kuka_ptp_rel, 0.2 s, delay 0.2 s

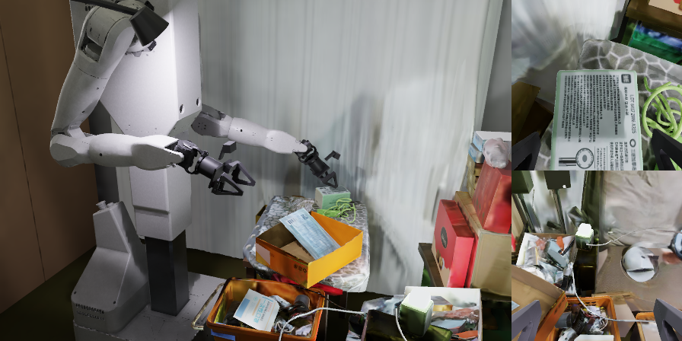R joints 32 -3 -3 126 -3 -25 0, 441 -253 358, 93 -2 -36, -2 -100 2, 89. L joints -3 16 8 -76 36 33 -25, 544 496 111, 53 35 -77, 55 -83 1, 89. Torso joints -237. Base. Camera 914 -1439 875, -33 88 -34, 94 35 0

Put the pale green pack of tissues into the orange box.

R: GRIP(89.0)
L: PTP_REL {A1 0.27, A2 0.03, A3 -0.26, A4 0.83, A5 -0.12, A6 -0.53, A7 0.29}
L: GRIP(90.0)
